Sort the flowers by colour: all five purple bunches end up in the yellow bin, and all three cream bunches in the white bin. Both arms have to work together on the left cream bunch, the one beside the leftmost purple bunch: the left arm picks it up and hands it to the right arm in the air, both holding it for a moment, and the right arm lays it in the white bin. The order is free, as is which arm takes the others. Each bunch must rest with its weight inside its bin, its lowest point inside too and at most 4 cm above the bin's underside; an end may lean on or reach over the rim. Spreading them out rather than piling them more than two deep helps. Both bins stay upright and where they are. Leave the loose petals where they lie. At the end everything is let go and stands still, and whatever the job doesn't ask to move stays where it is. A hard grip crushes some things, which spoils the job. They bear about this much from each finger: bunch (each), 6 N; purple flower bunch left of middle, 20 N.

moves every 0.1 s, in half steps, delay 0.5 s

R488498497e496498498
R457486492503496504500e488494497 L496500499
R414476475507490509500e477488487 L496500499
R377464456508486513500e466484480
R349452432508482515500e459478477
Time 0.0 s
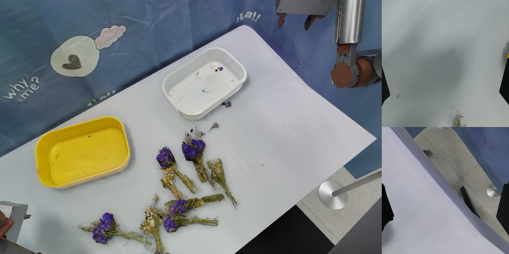C567 R578674408500600506600501494072e598652350 L405677261481596520517483597072e474658228

R340442409508480517500e457474472
R331434384509478521500e454470466
R338428363509478521500e456470464
R356426345507476521500e456466466
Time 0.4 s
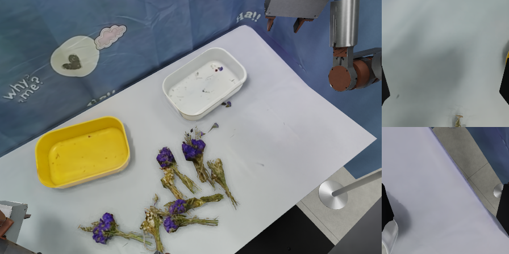C567 R561671401493599508600507499072e594650347 L405677261481596520517483597072e474658228

R379428340506476519500e460466469
R407436347504480517500e465468473
R431446360504482515500e471472476
R453458381505484511500e476476481
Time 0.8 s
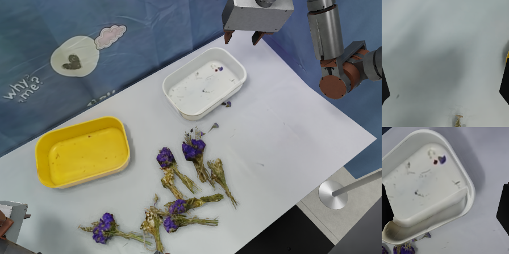C567 R526658375477597510597521514072e585645340 L405677261481596520517483597072e474658228

R469470413505488507500e483480488
R482482451503494504500e489488495
R493494489e498496502
R498498504
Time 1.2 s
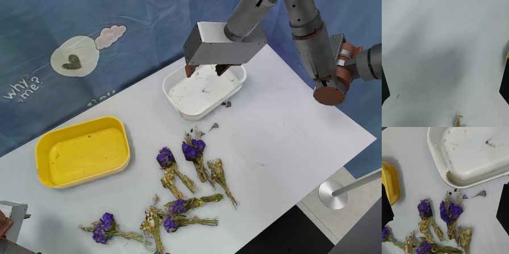C567 R505645341464593507590533529072e578639333 L405677261481596520517483597072e474658228

R499498508
R499498508
R497498508
R499500506
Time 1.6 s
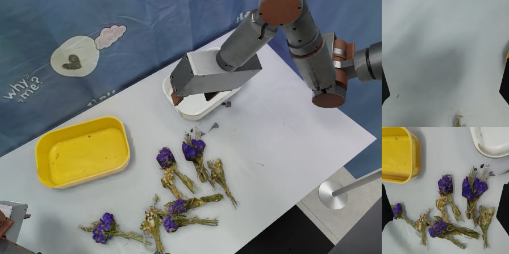C567 R501641327460591506587536534072e575636330 L405677261481596520517483597072e474658228

hold
hold
hold
hold
R500500500500500500460 L500500500500500500460
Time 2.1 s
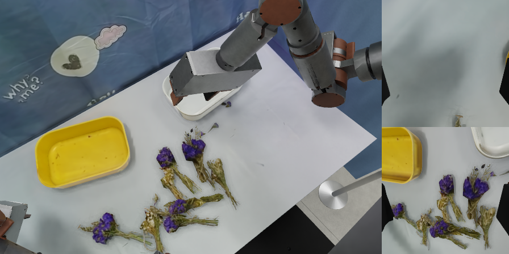C567 R501640327460591506587536534072e575636330 L405677261481596520517483597072e474658228

R500500500500500500460 L500500500500500500460
R500500500500500500478 L500500500500500500478
R500500500500500500494 L500500500500500500493
hold
hold
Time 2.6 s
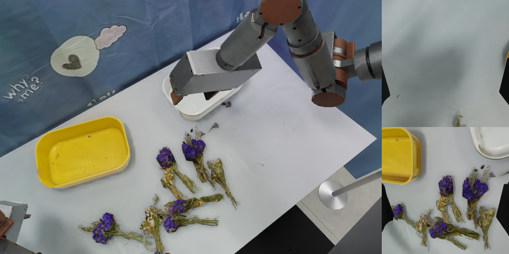C567 R501640328460591506587536534052e575636330 L405677261481596520517483597052e474658228

hold
hold
hold
hold
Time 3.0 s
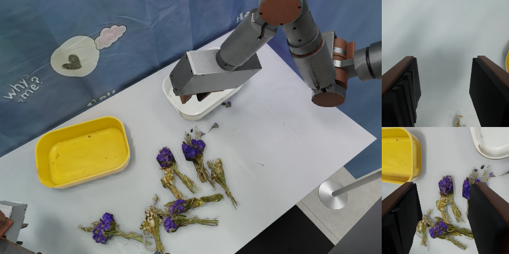C567 R501640328460591506587536534032e575637330 L405677261481596520517483597031e474658228

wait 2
R502514486501498496500e502504498
R511548447497494490500e511514493
R528592405495490479500e524528487
R552628376496486471500e533536482
R578646363496486465500e539540481
R599648369499488464500e539540481
R609636385500490466500e539536481
R595604417502494472500e530526486
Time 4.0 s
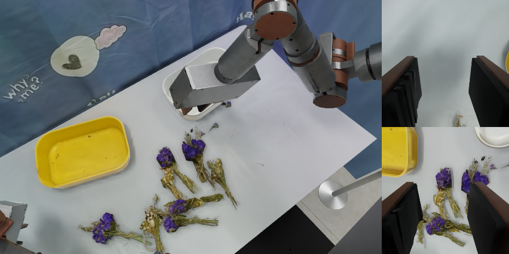C567 R503650317467594504588529537031e578639329 L405677261481596520517483597031e474658228

R565564452502496482500e519516490
R524522483501498494500e506506497
R504504497
hold
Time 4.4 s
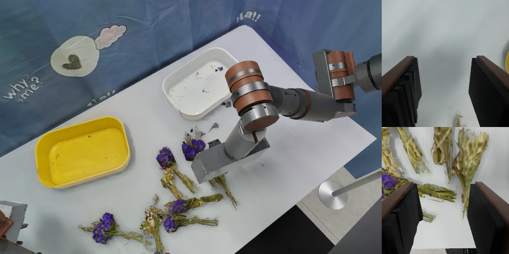C567 R523681290492600500590507544031e584646326 L405677261481596520517483597031e474658228

hold
hold
R498522498e506504501
R499562496500498500500e518514502
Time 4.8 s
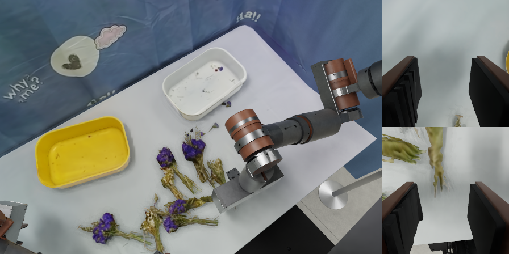C567 R531689283500600501589500546031e588649324 L405677261481596520517483597031e474658228

R501566494e520516501
R504534499e510508499
R502508500
hold
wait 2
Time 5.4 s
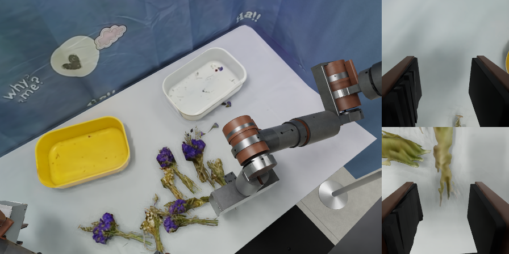C567 R530698282500600500589500546031e590651324 L405677261481596520517483597031e474658228

R500502500
R500504500
R500504500
R500504500
R502504500e494494515
R500504498e492492517
R498504502
R500504502
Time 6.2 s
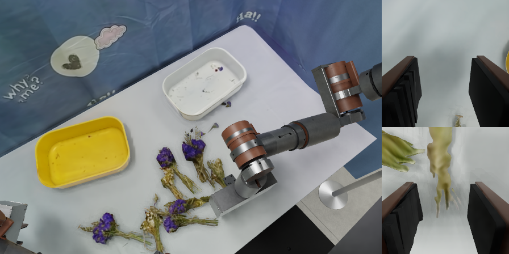C567 R530699282500600500589500546031e591651325 L405677261481596520517483597031e474658228

R500504500
R500506500
R500506500
R500500500
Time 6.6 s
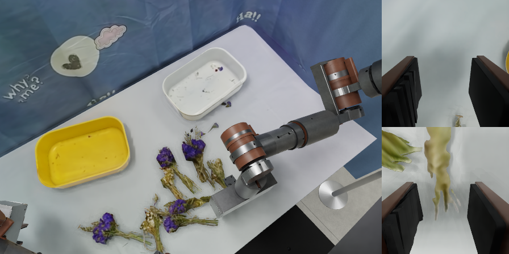C567 R531701282500600500588500547031e590651326 L405677261481596520517483597031e474658228

R500500500
R500500500
R500496500
hold
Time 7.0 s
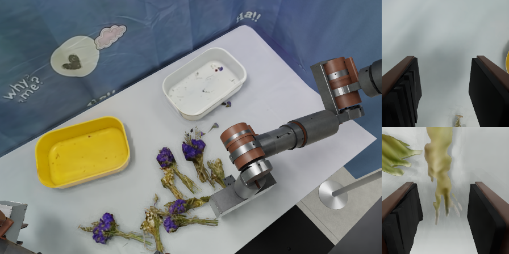C567 R530701282500600500589500547031e590651327 L405677261481596520517483597031e474658228

hold
R500498500500500500482
R500498500500498500482
R500500500500498500494
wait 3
R500460500
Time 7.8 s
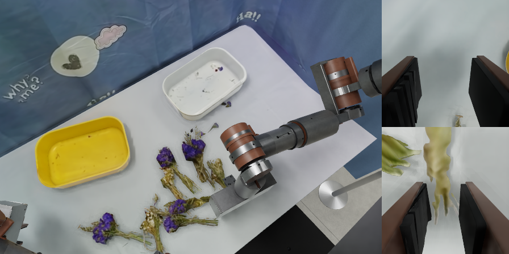C567 R531701282500600500588500547016e590651327 L405677261481596520517483597031e474658228

R500420502500502500500
R489424523500518502500
R482438544500532502500
R479446558500536500500e479474536
R475452567500536500500e478470546
R477454570500534500500
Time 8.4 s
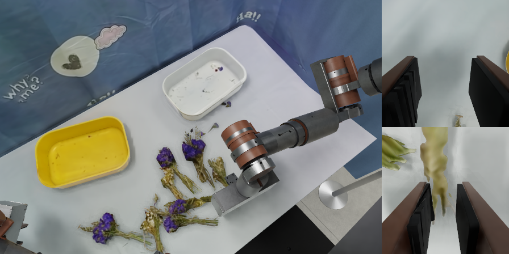C567 R531693283501600501588499547016e588649328 L405677261481596520517483597031e474658228

R477454570500536500500
R485474536500520502500
R495492509e496490516
Re497494512
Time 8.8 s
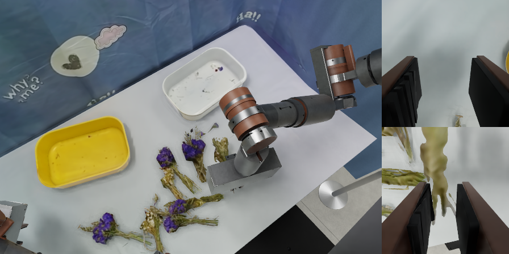C567 R527681294501600500597499523016e584644332 L405677261481596520517483597031e474658228

hold
hold
hold
R488502515500508500500e497496506
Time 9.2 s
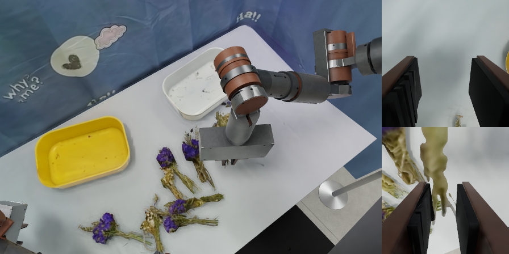C567 R524675302500600500600500507016e581641337 L405677261481596520517483597031e474658228

R460506557502526500500e492486517
R432508610502548500500e486474530
R418508655502566500500e483464542
R422508686502574500500e480456548
R438508700500576500500e481450552
